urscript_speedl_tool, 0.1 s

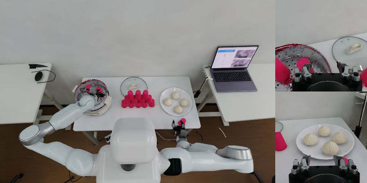R 326 1268 466, 7 52 85, 100 3 -9, 61. L -301 1138 685, 16 68 72, 97 2 -23, 61. Camera 1414, -1 86 51, 100 1 0

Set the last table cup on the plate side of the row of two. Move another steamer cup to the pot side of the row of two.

speedl(in_tool([-0.082, 0.159, -0.002, -0.12, -0.03, 0.08]), a=5) # right
rq_move(66) # right
speedl(in_tool([-0.018, -0.162, 0.005, 0.17, 0.04, -0.16]), a=5) # left
rq_move(66) # left
